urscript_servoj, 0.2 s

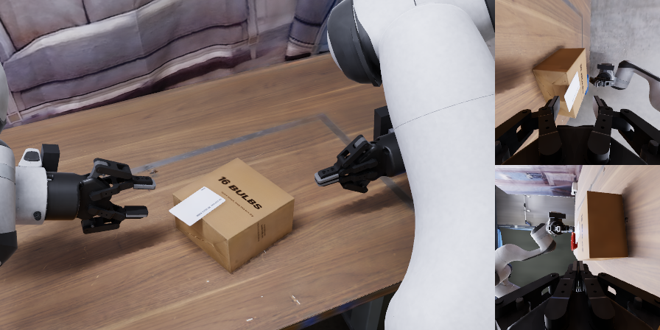R joints -4 48 -40 -112 74 62 -123, 459 -346 119, 13 98 -14, 4 -15 -99, 1. L joints -2 33 -6 -115 -79 109 11, 538 -38 127, -10 -94 -31, -2 -31 95, 49. Camera -221 134 806, 70 -34 -63, -43 -90 0
servoj([-0.0712, 0.8342, -0.6992, -1.9509, 1.2906, 1.0870, -2.1436]) # right
rq_move(251) # right
servoj([-0.0334, 0.5820, -0.1008, -2.0036, -1.3804, 1.8967, 0.1864]) # left
rq_move(107) # left

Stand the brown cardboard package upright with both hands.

rq_move(255) # right
servoj([0.0045, 0.6476, -0.1364, -2.0486, -1.4518, 1.8271, 0.3176]) # left
rq_move(108) # left
